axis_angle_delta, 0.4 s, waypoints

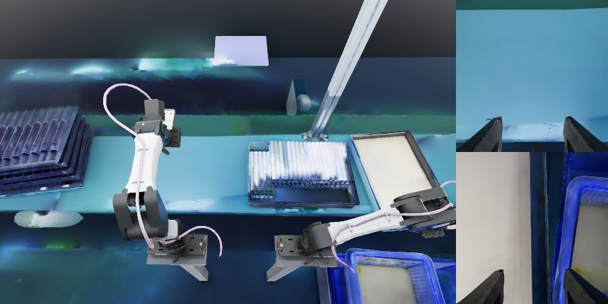R 115 -771 68, 16 -48 -86, -99 -9 -13, 40. L 337 259 368, 48 -1 -88, 0 -100 1, 41. Camera -185 26 1155, 51 2 -86, 2 -100 -2

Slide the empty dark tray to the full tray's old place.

right position: 0.0 0.4 -3.2; rotation: 0.58 0.01 0.82 1.0; gripper: 4.1
left position: 0.0 0.0 0.1; rotation: 0.99 0.05 -0.16 0.4; gripper: 4.0
